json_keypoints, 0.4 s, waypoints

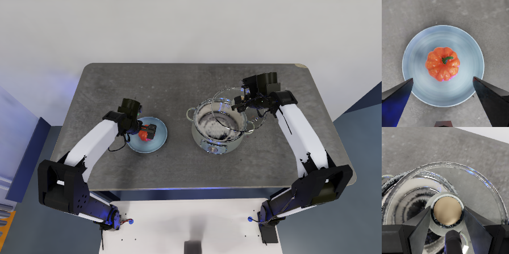R 414 -212 230, 58 23 -78, 36 -93 0, 46. L 352 210 114, 38 -9 -92, -26 -97 -1, 88. Camera -82 18 876, 51 -3 -86, -2 -100 2
{"right": {"points": [344.3, -240.0, 324.1, 401.7, -181.8, 230.3, 425.6, -242.9, 230.0]}, "left": {"points": [306.0, 221.1, 224.1, 338.2, 157.9, 113.3, 365.7, 262.0, 114.2]}}

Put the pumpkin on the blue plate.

{"right": {"points": [330.6, -189.5, 320.8, 396.6, -151.6, 227.5, 404.1, -170.2, 227.4]}, "left": {"points": [306.2, 221.1, 224.2, 338.3, 157.6, 113.4, 365.9, 262.2, 114.3]}}
